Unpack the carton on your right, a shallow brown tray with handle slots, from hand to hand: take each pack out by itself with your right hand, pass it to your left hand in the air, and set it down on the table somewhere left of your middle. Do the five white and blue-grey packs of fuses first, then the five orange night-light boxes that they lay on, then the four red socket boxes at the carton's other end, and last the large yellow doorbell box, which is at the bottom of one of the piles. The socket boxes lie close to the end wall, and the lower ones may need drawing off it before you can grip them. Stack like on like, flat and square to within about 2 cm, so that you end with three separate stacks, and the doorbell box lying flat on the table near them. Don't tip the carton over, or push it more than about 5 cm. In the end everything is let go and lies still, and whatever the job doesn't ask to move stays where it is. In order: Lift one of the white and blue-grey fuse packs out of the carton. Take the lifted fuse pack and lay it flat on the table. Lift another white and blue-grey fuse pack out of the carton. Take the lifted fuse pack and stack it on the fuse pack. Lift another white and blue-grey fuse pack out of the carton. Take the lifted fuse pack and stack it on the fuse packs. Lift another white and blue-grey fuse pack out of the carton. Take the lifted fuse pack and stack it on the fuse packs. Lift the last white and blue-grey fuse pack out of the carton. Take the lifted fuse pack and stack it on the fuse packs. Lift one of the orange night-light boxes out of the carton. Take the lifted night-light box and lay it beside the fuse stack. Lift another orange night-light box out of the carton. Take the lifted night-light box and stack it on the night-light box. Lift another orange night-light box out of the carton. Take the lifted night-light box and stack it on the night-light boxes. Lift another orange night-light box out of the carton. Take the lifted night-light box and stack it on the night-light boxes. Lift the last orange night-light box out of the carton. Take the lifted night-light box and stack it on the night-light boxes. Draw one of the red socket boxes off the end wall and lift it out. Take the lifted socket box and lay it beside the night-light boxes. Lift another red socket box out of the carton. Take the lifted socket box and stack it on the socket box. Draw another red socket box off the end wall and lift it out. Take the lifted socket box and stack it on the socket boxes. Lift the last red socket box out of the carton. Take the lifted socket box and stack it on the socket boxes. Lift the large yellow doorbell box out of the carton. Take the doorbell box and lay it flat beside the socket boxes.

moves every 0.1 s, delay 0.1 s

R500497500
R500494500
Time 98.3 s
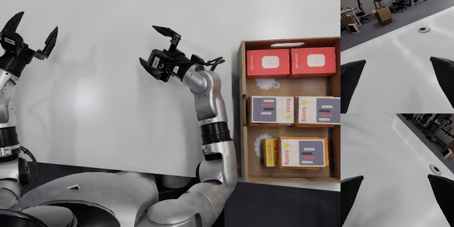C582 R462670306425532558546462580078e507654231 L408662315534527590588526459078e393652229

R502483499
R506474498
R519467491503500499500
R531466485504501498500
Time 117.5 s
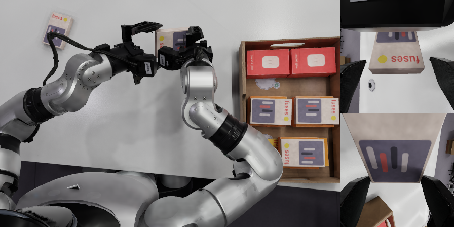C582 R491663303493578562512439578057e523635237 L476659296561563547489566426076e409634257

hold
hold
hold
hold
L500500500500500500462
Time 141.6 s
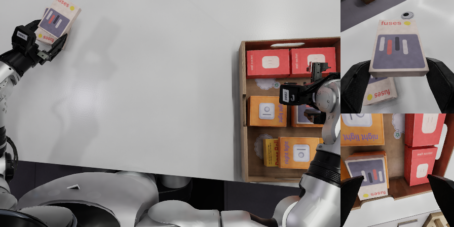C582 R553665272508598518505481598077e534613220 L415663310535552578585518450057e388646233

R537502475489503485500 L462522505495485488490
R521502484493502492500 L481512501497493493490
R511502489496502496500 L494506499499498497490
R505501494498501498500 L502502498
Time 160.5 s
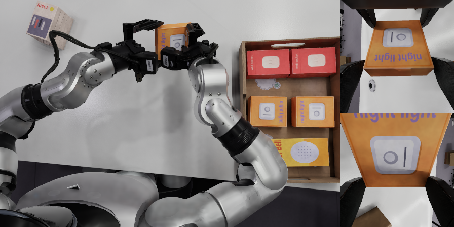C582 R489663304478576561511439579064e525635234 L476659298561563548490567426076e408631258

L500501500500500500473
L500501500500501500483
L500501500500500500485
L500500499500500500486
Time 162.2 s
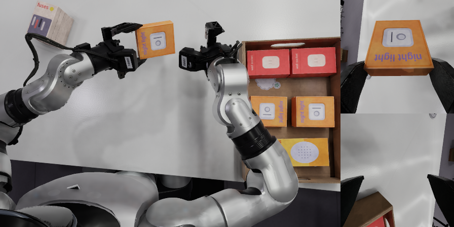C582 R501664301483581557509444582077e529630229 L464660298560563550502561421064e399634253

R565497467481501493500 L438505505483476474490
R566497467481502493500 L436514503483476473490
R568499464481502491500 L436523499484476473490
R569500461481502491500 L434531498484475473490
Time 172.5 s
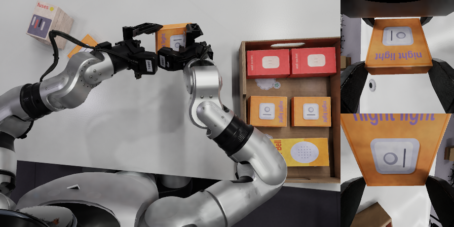C582 R489662303485577562511439578071e525634235 L476660298561563548489567426063e407630258

R516504500 L485496499498498498490
R528505493496501499500 L472496498494493493490
R536502488493501499500 L462497498490489489490
R546500478488501497500 L448497500486483483490
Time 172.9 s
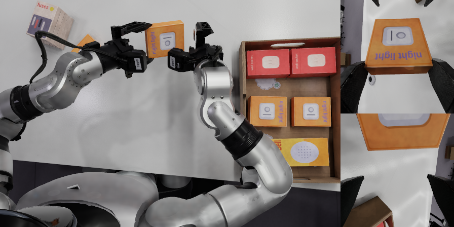C582 R496664302487578561511440579077e527632232 L469659298560563549496564424063e402631256

R551499471484501497500 L441495502483479479490
R555498462480501495500 L435497501482476476490
R556499455476501495500 L434500499481475475490
R555501448472501495500 L435510496482475474490
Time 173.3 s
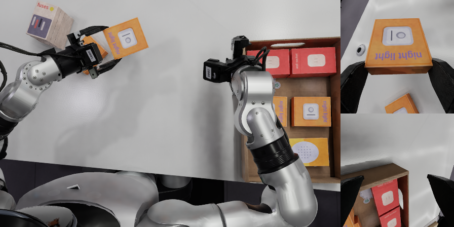C582 R516665290495590543508457590077e533623223 L448661297560561553531544415063e389637244

R556502443469501495500 L435519495483475474490
R548508448472501496500 L442526496486478478490
R542514455476501496500 L449529498488481482490
R526516470484501498500 L468524498493489488490
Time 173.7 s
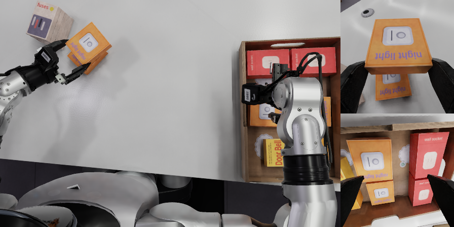C582 R534667271502599511507489599077e534613218 L427669295558556559563514424063e382642229

R518516479489501498500e500496501 L481520498495493492490
R510511488494501499500e500495501 L494511497498498495490
R505506492497502500500 L498506497498499497490
R502503495 L500503496
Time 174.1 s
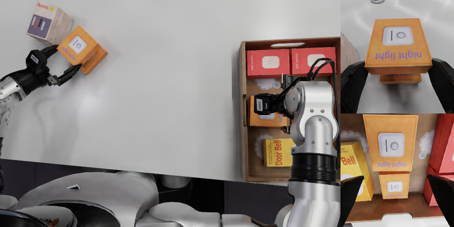C582 R540671264504600500506500600077e534613218 L421674296558554561571505429063e383644225

R502501497 L501502496
R502501497 L501502496
R501501497 L501503496
R501501497 L501502496
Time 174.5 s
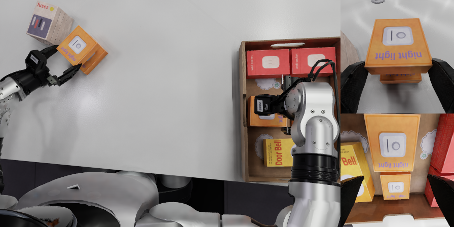C582 R540671264504600499506500600077e534612218 L421675296558554561571504430063e383644225

R501501498 L501501497
L501500498
hold
hold
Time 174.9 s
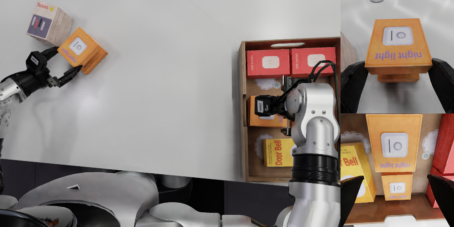C582 R540671263504600499507501600077e534612218 L421675295558554561571503429063e383644225

hold
R500501500 L500502500
R501503500499500500500 L500503500
R501509499498501500500 L500506500
R501514499497501500500 L499508501500499499490
R501520498 L499512501
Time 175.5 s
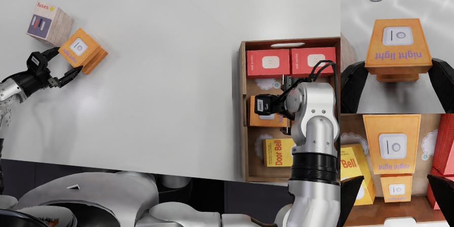C582 R539673264502600498508501600077e534614218 L421676295559554560571502429063e383645225

R501522499 L499514501
R501521499e499507504 L499514500
R501519500e499505504 L499513500
R501514499 L499510500
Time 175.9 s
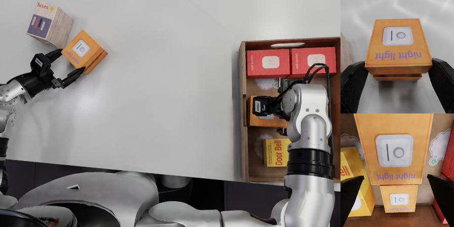C582 R540680263503600496509504600077e534617219 L421680295559553561571501430063e384646224

R500510498 L500507500
R500504500 L500504500
R499502501 L501502500
hold
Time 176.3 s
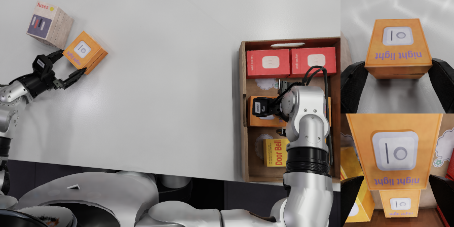C582 R540682263503600496510504599077e534618220 L421681295559553561571501430063e385647224

hold
hold
hold
hold
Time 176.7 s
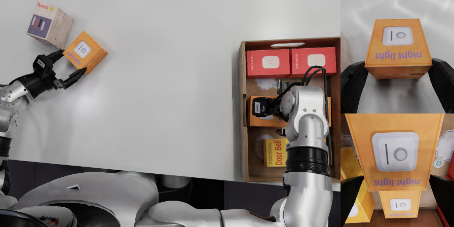C582 R540683263503600496510504599077e534618220 L421681295559553561571501430063e385647224

hold
R500500500500500501473 L500501500500500500516
R500500500500500501473 L500501500500500500516
R500500500500500500484 L500501500500500500511
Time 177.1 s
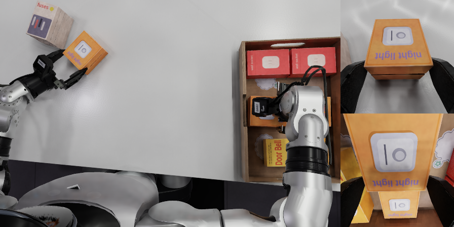C582 R540683263503600496509504600065e534618220 L421682295559553561571502430070e385647225

R500500500500501500487
R500500500500501500488
R501500499500501500488
hold
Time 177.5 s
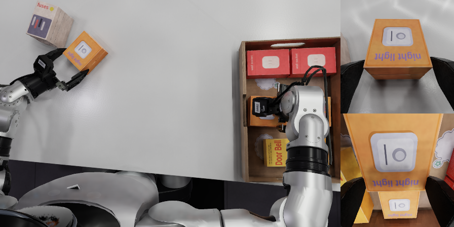C582 R540683263503600496509504600063e534618220 L421682295559553561571502430076e385647225

R500495499 L499495500
R501489499 L499491500
R500473500 L503473500501501501500
R499460501 L507459501502502502500
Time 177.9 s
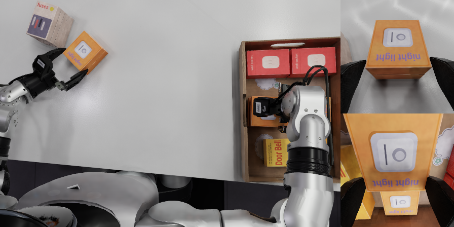C582 R541681263504600496510504599063e534617220 L421680295559554560571502429076e384646225

R495456506503499501490 L521444503506507506500
R489462509504499503490 L533437505509512510500
R475476525511498506490 L545446505512516514500
R464486539516497508490 L551462504513518517500
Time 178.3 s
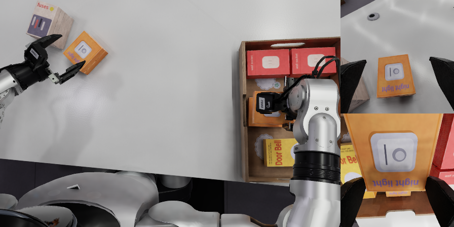C582 R539667265503600498510501600063e534611219 L428661297560553559562515423076e382641230

R449494554523496510490 L554482502514520519500
R444495562526496510490e497522521 L552494501515520521500
R439496558527496511490e495523520 L553501496515520521500
R438499549526496512490 L553503492516520521500
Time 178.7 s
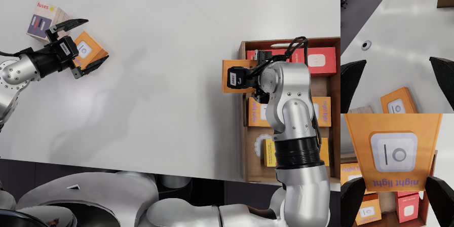C582 R521665284489596525507475597063e533617224 L447654298563556553535540416076e387635244

R438498537525496514490 L552503489516520520500
R437492532526496514490 L550501488516520520500
R445490524522496512490 L541501491513516517500
R452491520519497510490 L530502495511511514500
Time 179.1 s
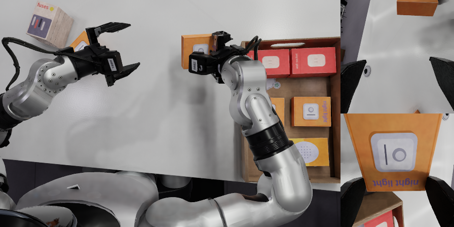C582 R498664298472582550509451586063e531625229 L465654294564560548502560420076e396631254

R470494512512498506490 L517503500507505509500
R481494508508498503490 L509501503505502505500
R491494504504499500490 L508504508503500502500
R493495503503498500490 L511506512
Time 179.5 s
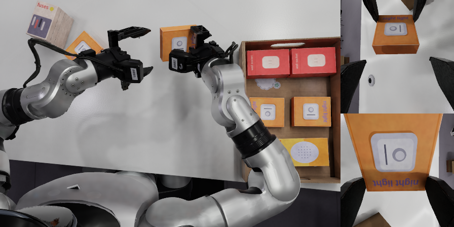C582 R489663302466573559512441580063e528630231 L470656293561564546489565425076e402629257

R495495502503498500490 L514507515
R495495502503498501490 L514507516
R496496502 L510503513
R492495500502497501490 L506501511
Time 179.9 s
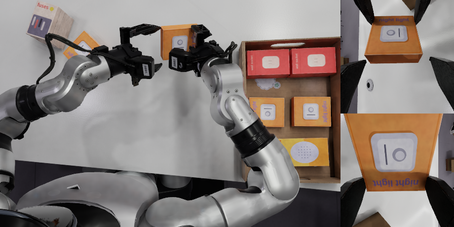C582 R490663303468573560513441580063e528631231 L475660296562564546489565425076e406630258

R490494500502496501490 L503498507
R500497502 L502495505
L501494504
L501494504
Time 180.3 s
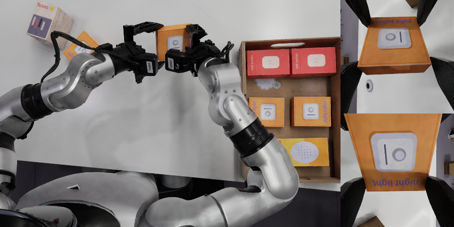C582 R487662303465572560510440579063e528631232 L476661297561564547489565425076e408631258

L501494503
L501494503
L501495503
L501496502
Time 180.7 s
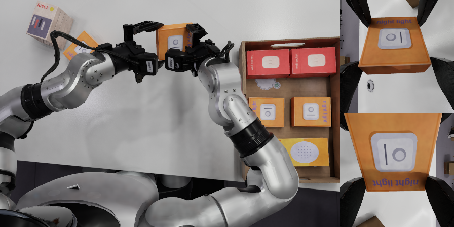C582 R487662303465572560511439579063e528631232 L476661297561564547489566426076e408631259

L501497502
L500498501
hold
hold
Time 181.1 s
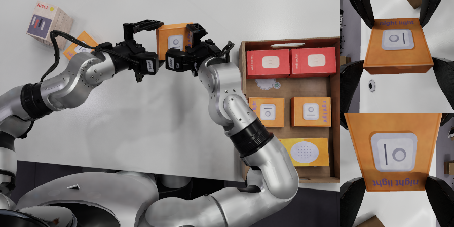C582 R487662303465572560511440579063e528631232 L476660298561563548489567426076e408630259

hold
L500500500500500500473
L500500500500500500473
L500500500500500500484
L500500500500500500486
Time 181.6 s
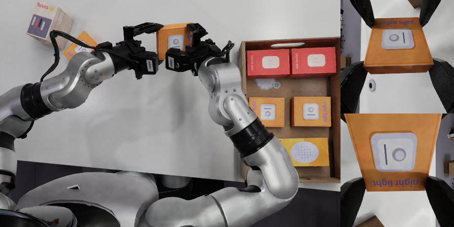C582 R487662303465572560511439579063e528631232 L476660298561563548489567426064e408630259

L500500500500500500487
L500500500500500500488
L500500500500500500488
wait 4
R500501499500500500516
R501501500500500500516 L499500500
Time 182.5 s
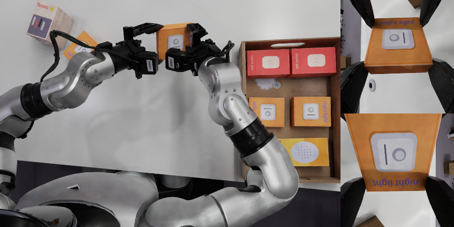C582 R487662303465572560511439579064e528631232 L476660298561563548489567426062e408630259

R508503500500500500511 L492498499499499499490
R515506499 L486497498498499498490
R529506492495501500500 L472497497494494493490
R537504486491501500500 L463497496490490489490
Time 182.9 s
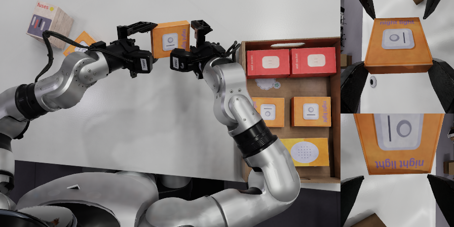C582 R491663303466572560511440579077e529630230 L472659298560563549492567426062e404631257

R548502476485501499500 L449496497486483483490
R553501469481501499500 L442494499484479478490
R558500461477501494500 L436496499482476476490
R559500455475501490500 L436496499482476474490
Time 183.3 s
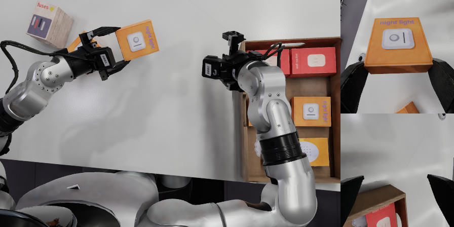C582 R508665293469584545510456589077e532623224 L453661297560561552521551417062e392636247

R561501448473501484500 L435505498482476474490
R562503443471502479500 L434513498483476474490
R554511448474502479500 L443517499485479477490
R548520453477503480500 L450519499488481480490
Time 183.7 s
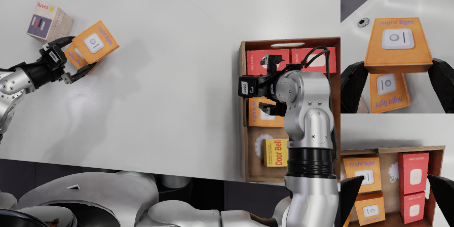C582 R528665275487598517505484599077e534613220 L432665295559557557557521420062e383641232

R533528466484502486500 L469514499492488487490
R523529477489502490500 L481509499495493492490
R512523488494501495500 L494503499498498495490
R508517492496502497500 L498503497498500496490
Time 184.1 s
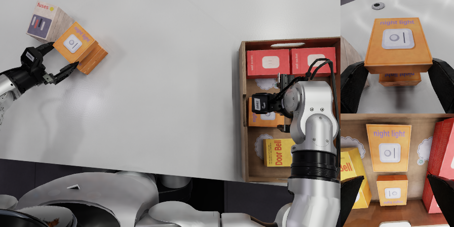C582 R538673265501600500505500600077e534613219 L421669296557554561570506429062e381642226

R507507495498501498500 L501502496
R505504496 L502502496
R505502496 L502502497
R505501497 L502502497
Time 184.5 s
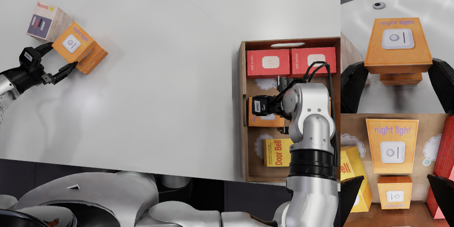C582 R539676264502600499505501600077e534614219 L421669296558554561570505429062e381642226

R504501496 L501502497
R504502496 L501502498
R503501497
R503501497
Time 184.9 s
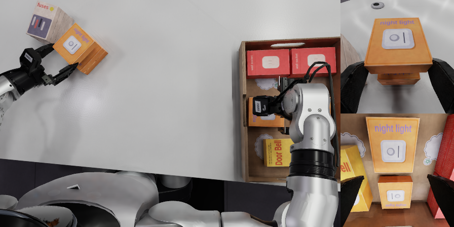C582 R539676264502600499505501600077e534614219 L421670295559554560570503429062e381643225

R502500498
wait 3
R500502500
R501503499 L500501500
R501509499499501500500 L500505499
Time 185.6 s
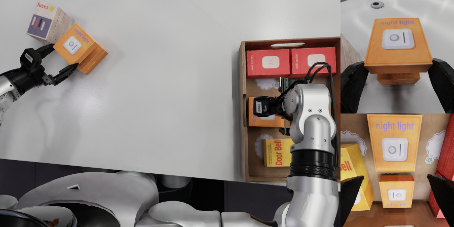C582 R540676263503600498505502600077e534615219 L421670295559554560570503429062e381643225

R501515499498502500500 L500508499500499499490
R500521500 L499512499
R501523500 L499514500
R501522500 L498514500
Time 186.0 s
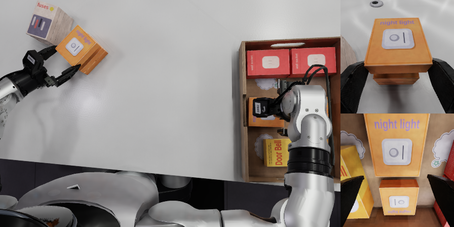C582 R540682263503600496507504600077e534618220 L422672295560552560571501429062e382644225

R500519501 L499513500
R499513502 L499509500
R499508502 L500507500
R499504502 L500504500
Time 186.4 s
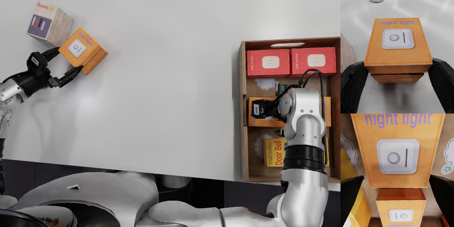C582 R540688262503600495508504600077e533621221 L421676295560552561571501430062e383645224

R498502502 L500503499
R498501502 L500502499
R498500502 L500502499
R498500502 L500502499
R498500502
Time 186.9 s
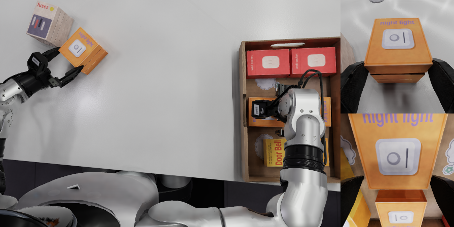C582 R541688262503600495508504600077e533622221 L421676295560552561571501430062e383645224

hold
hold
hold
hold
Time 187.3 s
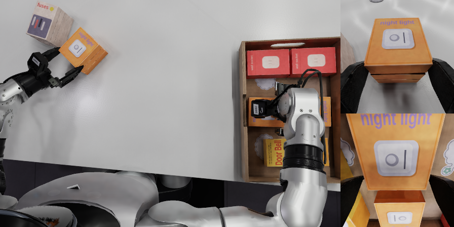C582 R540688263503600496507504600077e533622221 L421676295559552561571502429062e383645224

R500500500500500500473 L500501499499500500516
R500500500500500500473 L500501499499500500516
R500500500500500500484 L500501500499500500511
R500500500500500500487
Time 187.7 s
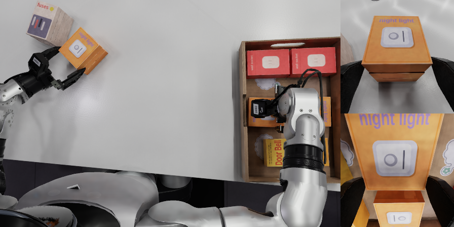C582 R540688263503600496507504600064e533622221 L421677294559553560571501429076e383645224

R500500500500500500487
R500500500500500500488 L499498501
L499498501
R500495500 L499494501
R500490500 L499489501
R500471500 L504472501502501501500
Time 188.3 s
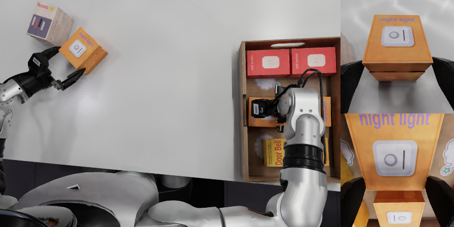C582 R541688263504600496507504600063e533621221 L421677294559554560571501429076e383645225

R500455501 L508458502503502502500
R498446503502501501490 L520447503506507506500
R494447505504500503490 L530445503508511509500
R483460517508499504490 L541458503511515513500
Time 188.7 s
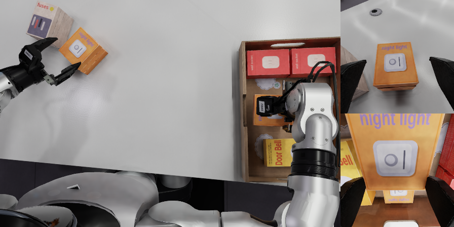C582 R542673263505600497507503600063e534614220 L425662296560553560566509426076e381641229

R473473530512498505490 L547475501512517516500
R456486549519498507490 L550492501513518518500
R448490560523498507490e497520523 L550501501514518519500
R441494562525497508490 L550506498514519520500
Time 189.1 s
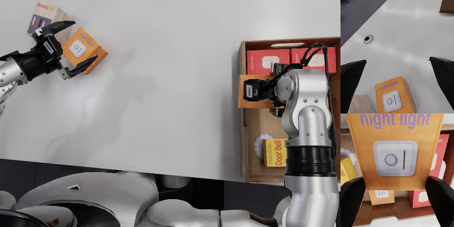C582 R530665276497599513505487599063e533613222 L441652297563555555545532417076e384635240

R441496557525496509490 L550505496516519520500
R440499542524496513490 L549506492516519520500
R439496535525496515490 L549506490515519519500
R442494524523497516490 L543504492514516517500
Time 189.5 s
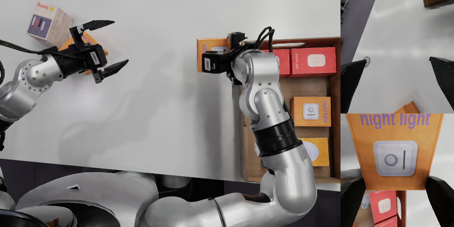C582 R507664295482590540505460592063e531622230 L458653295564559550514555417076e392632251

R445493520522497516490 L537505494512514515500
R461493513516498511490 L523505498509508511500
R472492510512499507490 L515503500506505507500
R486494506507500503490 L510504505503502503500
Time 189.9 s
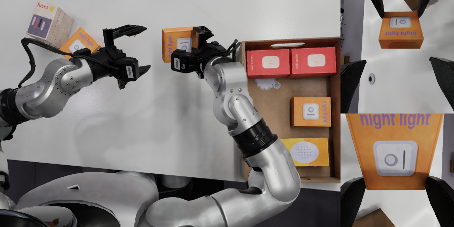C582 R490663302467575557510443581063e528630231 L470654293562563547491565425076e401629257

R492496502504499501490 L510505509
R497497501 L513508512
R497497500 L515510514
R498497500 L514508513
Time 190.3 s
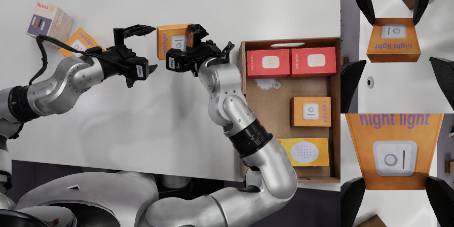C582 R488663303467573560512440579063e528632231 L473658294562564546489565425076e404629258

R495496499 L510506512
R491495499502496502490 L504502509
R499498502 L503498505
R502498502 L502495504
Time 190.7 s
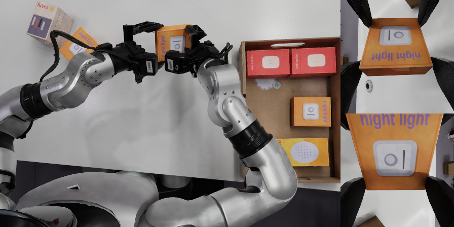C582 R487662302465572560509439579063e528632231 L476661297561564546489565425076e408630259

R503499502 L502495504
R502499501 L502495503
R502500501 L502495503
L502496502
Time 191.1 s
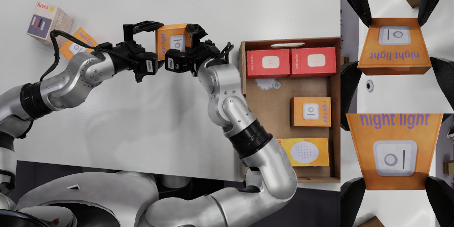C582 R487662303465572561511439578063e528632231 L476661297561564547489566425076e408630259

L501497502
L501498501
hold
hold
